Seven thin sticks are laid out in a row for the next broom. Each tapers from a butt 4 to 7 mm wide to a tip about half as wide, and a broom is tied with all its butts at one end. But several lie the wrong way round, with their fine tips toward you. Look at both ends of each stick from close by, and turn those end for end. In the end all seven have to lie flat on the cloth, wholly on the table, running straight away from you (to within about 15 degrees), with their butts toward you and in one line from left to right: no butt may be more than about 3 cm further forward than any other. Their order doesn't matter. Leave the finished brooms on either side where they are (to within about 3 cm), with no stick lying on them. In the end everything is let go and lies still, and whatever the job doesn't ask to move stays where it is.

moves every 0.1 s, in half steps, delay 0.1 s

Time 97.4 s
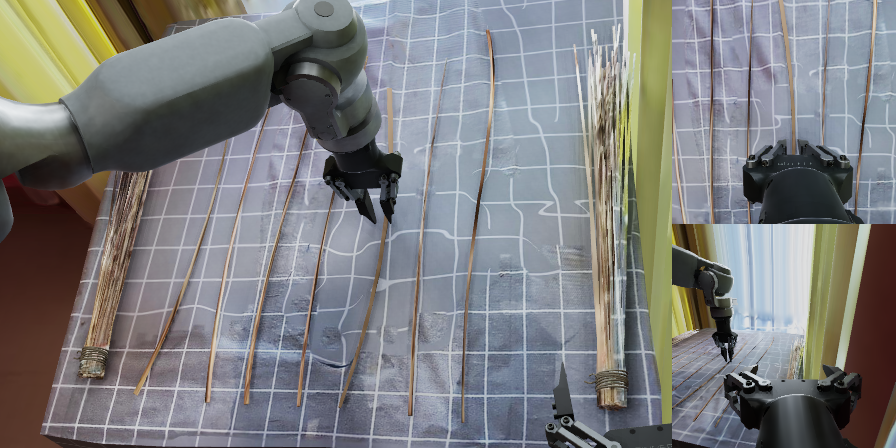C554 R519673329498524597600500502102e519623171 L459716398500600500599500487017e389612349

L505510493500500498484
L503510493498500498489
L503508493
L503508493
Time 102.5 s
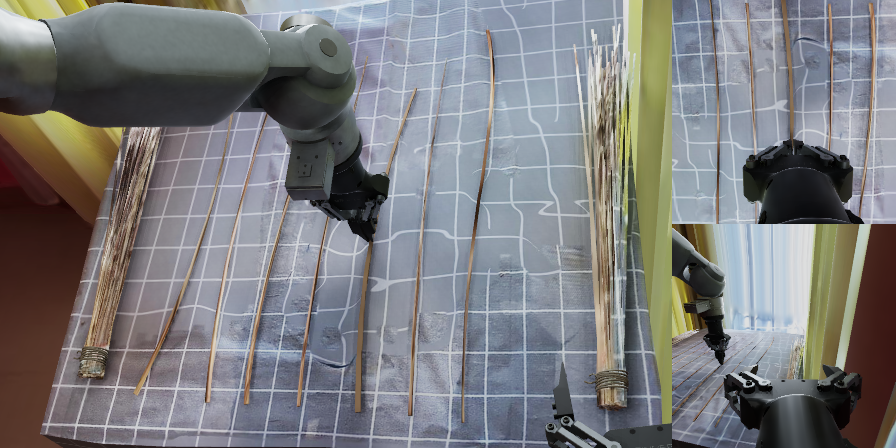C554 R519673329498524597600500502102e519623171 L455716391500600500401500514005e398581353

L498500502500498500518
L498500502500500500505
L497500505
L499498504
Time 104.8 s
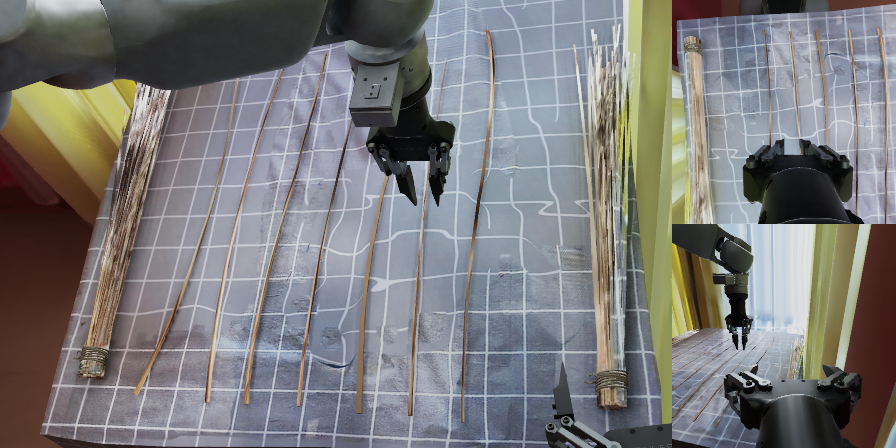C554 R519673329498524597600500502102e519623171 L476699389498600491402499518025e409584353

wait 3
L528512496
L555524492
L543520490
L528532498e520556495
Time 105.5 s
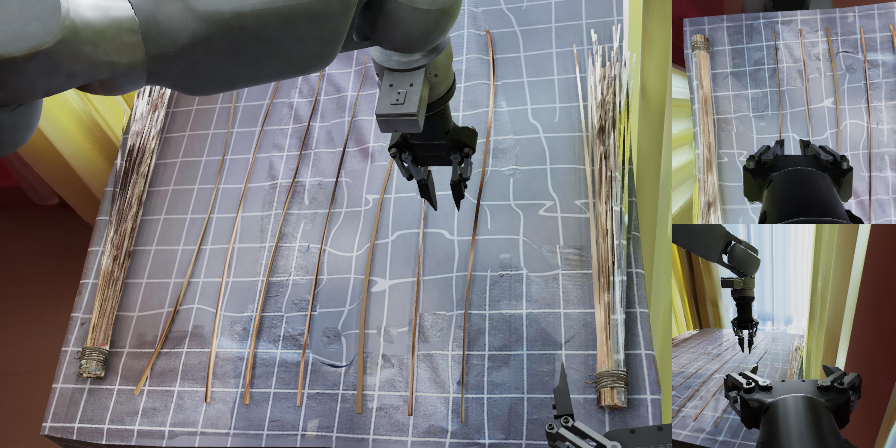C554 R519673329498524597600500502102e519623171 L482701388498600490402500519025e414588352

L525550506500500500500e523574493
L523544493
L512532498
L503532510
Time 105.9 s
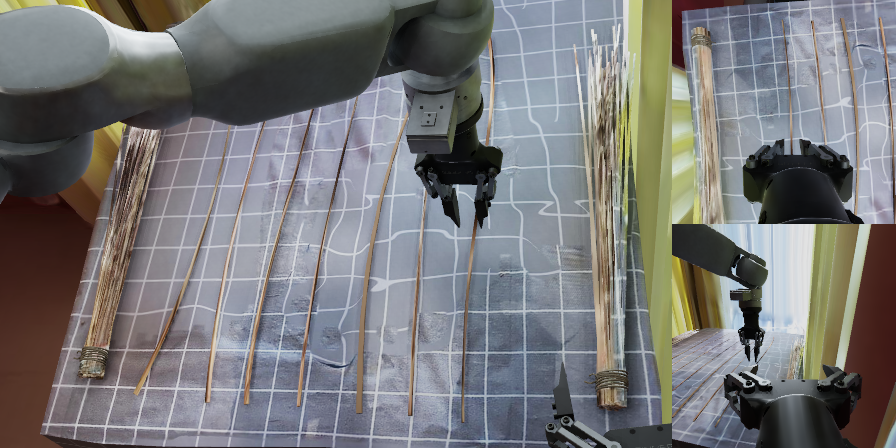C554 R519673329498524597600500502102e519623171 L487709387498599490402500520025e418598351

L502538498
L500528498e501538494
L500516502e497530494
L500512500
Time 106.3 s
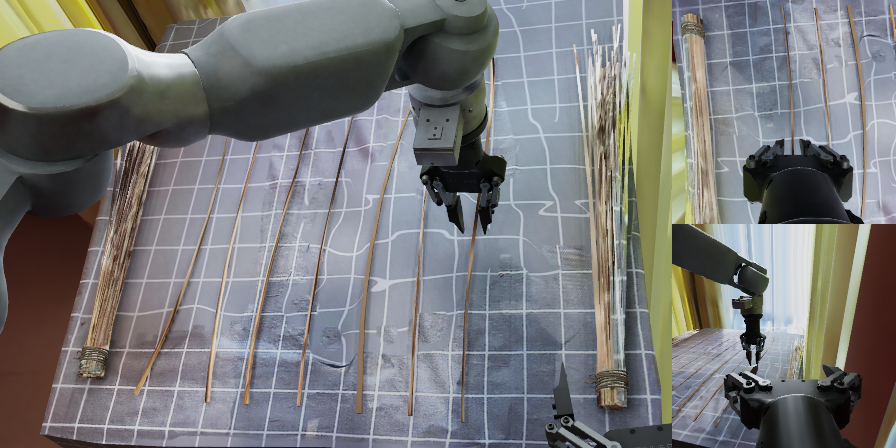C554 R519673329498524597600500502102e519623171 L487715388498600490402500520025e419603350

L494510503
L496508503
L498508500500500500492
L498508500500500500492
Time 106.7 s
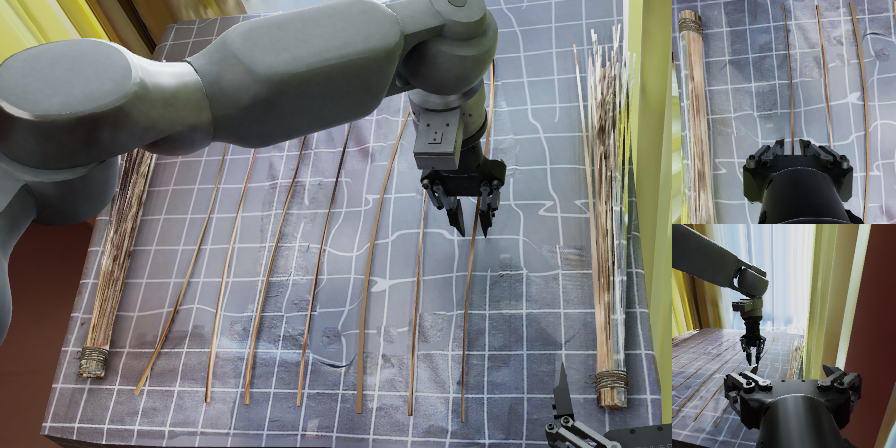C554 R519673329498524597600500502102e519623171 L487716388498599490402500519024e419605350

L498508500500500502486e497520496
L496510501500500502490e497522496
L495510497498498500484
L492510497498498502489
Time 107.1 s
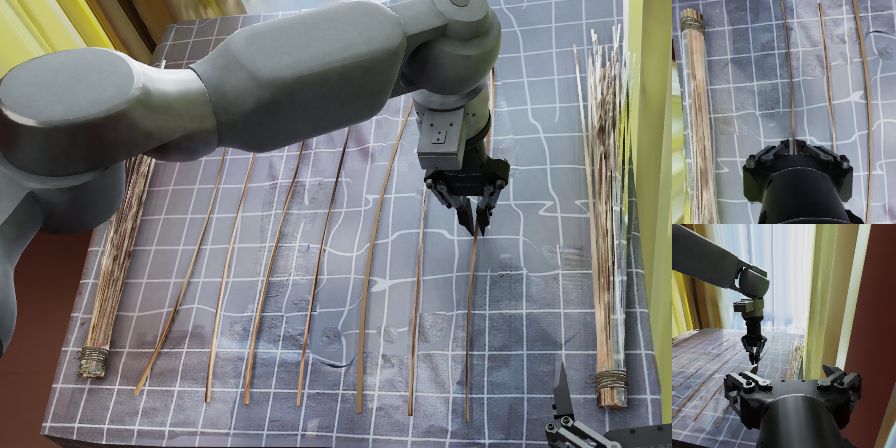C554 R519673329498524597600500502102e519623171 L488717388498600490402500519007e419607349

L490508499
L492506499
L492496499
L492486499
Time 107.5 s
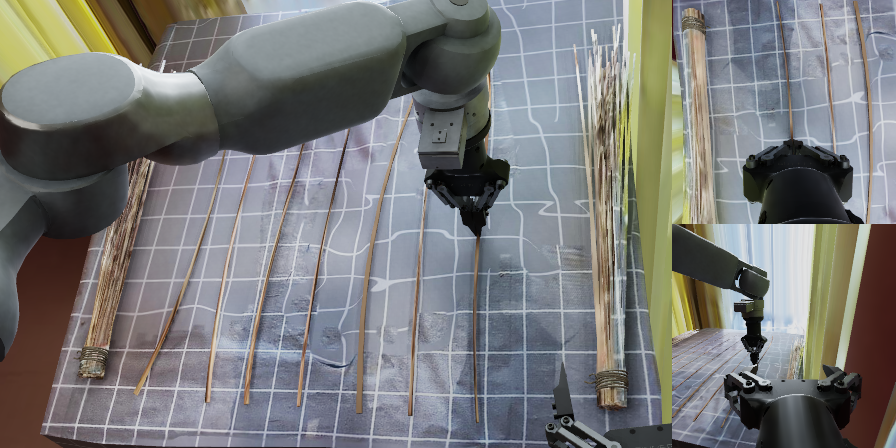C554 R519673329498524597600500502102e519623171 L488717388498599490402500519002e419608349

L491460495
L489438495
L480430491
L475432479
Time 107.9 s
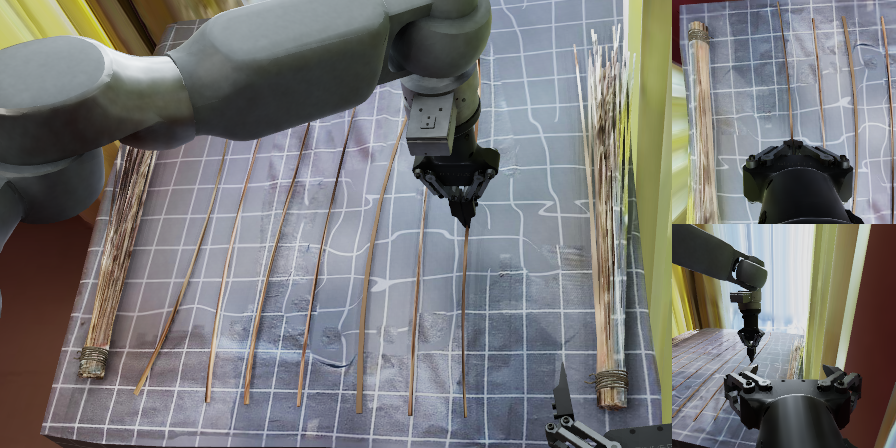C554 R519673329498524597600500502102e519623171 L485709387497599489402499518002e414604351

L484460484
L499484492
L501500496
hold
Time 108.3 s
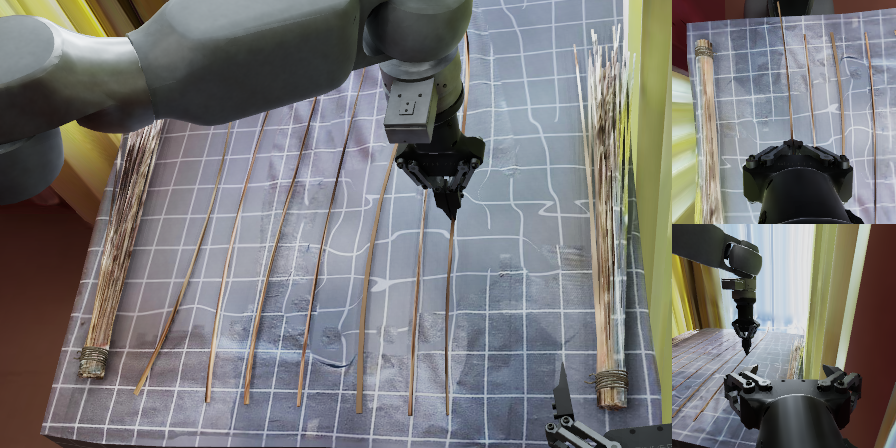C554 R519673329498524597600500502102e519623171 L483702385497599490402499518002e408599352

hold
L478494517501490496498
L455488537503478492498
L448486544503476492498
L455484541503478492498
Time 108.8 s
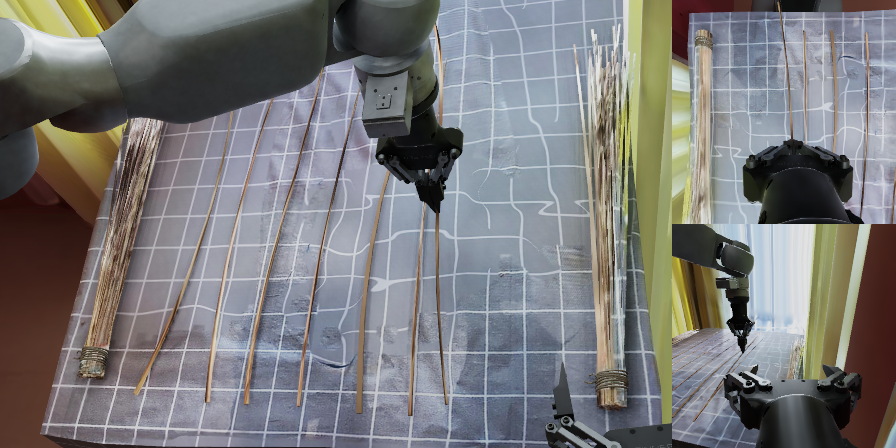C554 R519673329498524597600500502102e519623171 L477701389502600490400502509002e401598353

L457484539501476490498
L455486539501476492498e453482499
L453486541501476492498e455482496
L451484541501476492498
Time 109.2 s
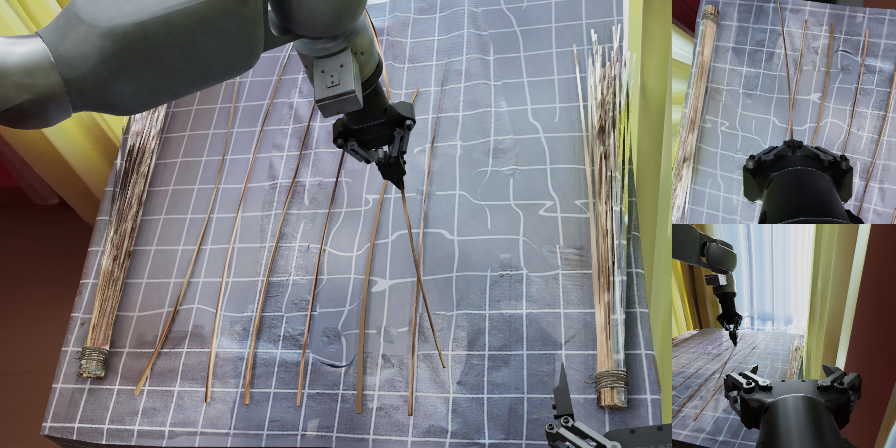C554 R519673329498524597600500502102e519623171 L468698397509599492401509492002e391596352

L449486542501476494498
L477490522492444499498
L499494506483410507498
L500500502485396508498
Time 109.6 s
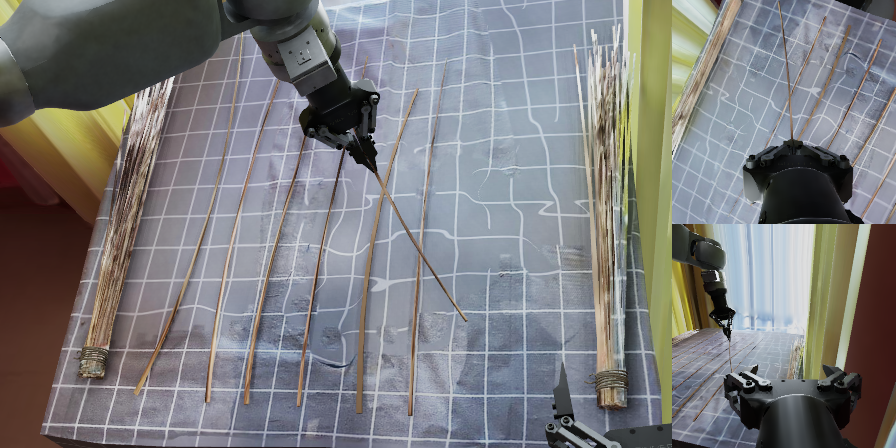C554 R519673329498524597600500502102e519623171 L461696402513599492409509459002e385596352

L500502502491396507498
L498502500493396505498
L502502500492396503498
L500500498492398501498
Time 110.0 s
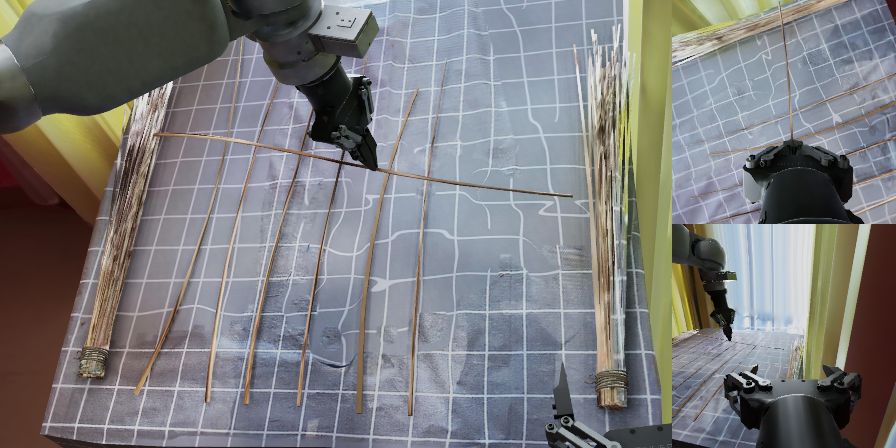C554 R519673329498524597600500502102e519623171 L461696403514599495464501407002e385597351

L500500498494398499498
L480496513495380507498e611268498
L461500522493352509498e625282486
L436502535492324511498e610308476
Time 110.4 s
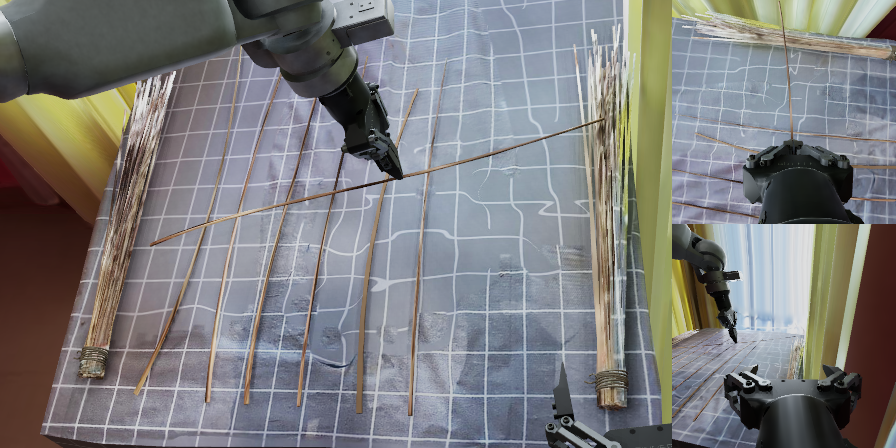C554 R519673329498524597600500502102e519623171 L470696397522597494503493400002e390584352

L418498548490298512498e569346476
L433498564492310515498e566390480
L450502572493324519498e563436489
L454504561493352521498e549466493
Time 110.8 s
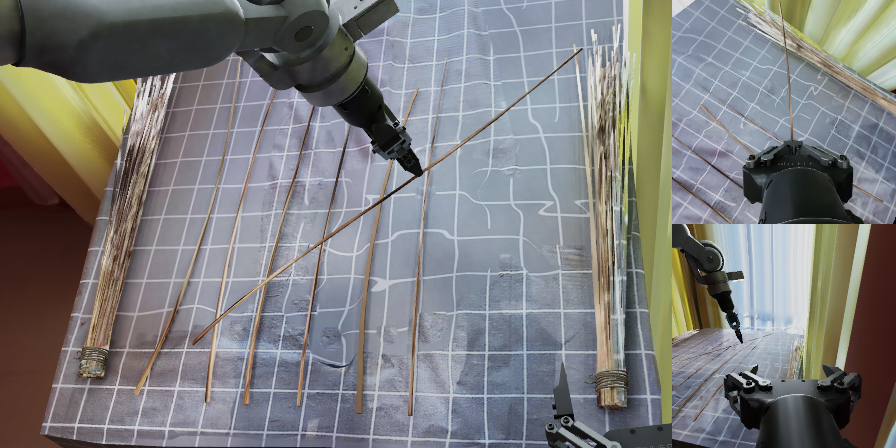C554 R519673329498524597600500502102e519623171 L475696400528596502548488413002e398572352

L477510550491374520498e553500500
L506512540490398518498e555528504
L520512527494432511498e541542506
L548516521499458504498e531564508
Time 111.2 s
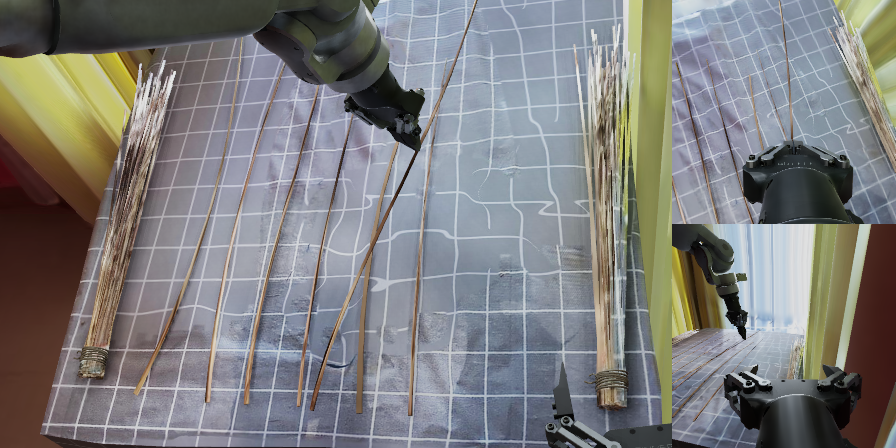C554 R519673329498524597600500502102e519623171 L476697408516598514590491457002e405572352

L555518532504468499498
L550516523502478498498
L537530519502490498498e520570499
L529540522e524572497
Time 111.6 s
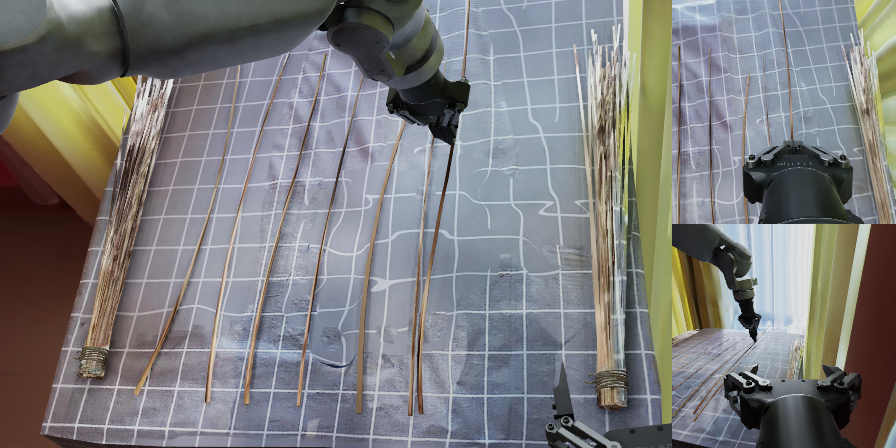C554 R519673329498524597600500502102e519623171 L485701412512598518596492475002e411585353

L526544510
L513536508
L501530510e501548496
L495528505e491554495
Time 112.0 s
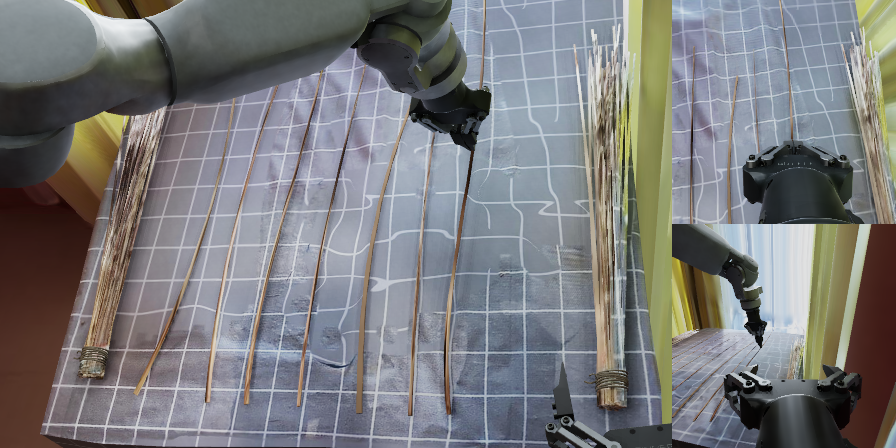C554 R519673329498524597600500502102e519623171 L490708414512598518597492475002e415595352

L498524498
L496518503
L497516505
L498516502e499530494
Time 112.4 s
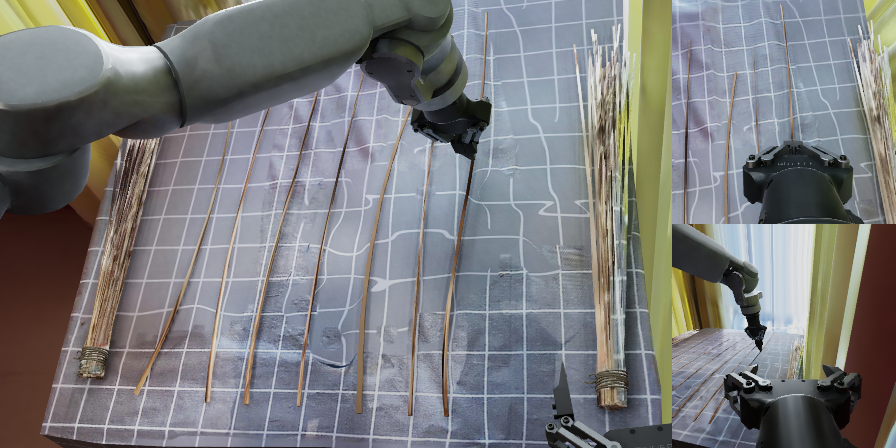C554 R519673329498524597600500502102e519623171 L489713414513598518597492476002e414602351

L498516502e497532494
L498518498
L494508503500500500524
L496502503500500500524
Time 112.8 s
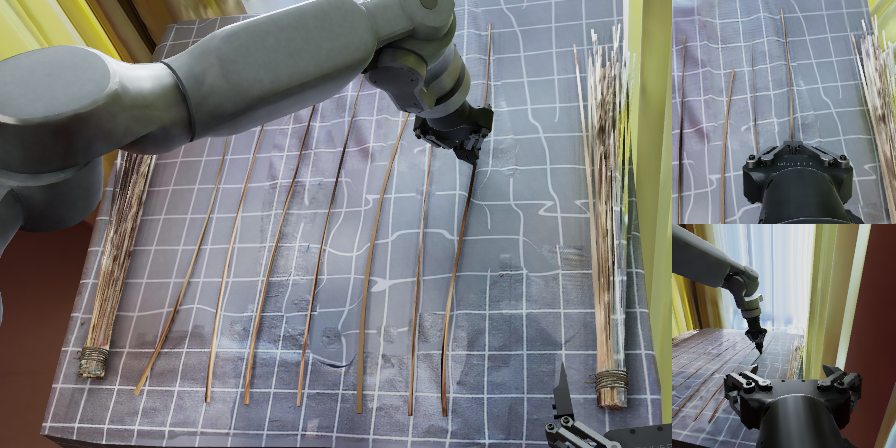C554 R519673329498524597600500502102e519623171 L490716414513598518597492476004e414606350

L496500503500500500519
L496500503500500500505
L496500503
L496500503
